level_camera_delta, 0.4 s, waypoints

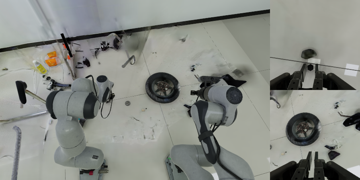R 398 861 457, -1 87 49, 100 3 -3, 10. L -204 1242 568, 0 100 -1, 93 0 38, 24. Camera 1256, 2 88 48, 100 -2 0

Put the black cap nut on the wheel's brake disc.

R500500500500500500499 L500500500500500500476
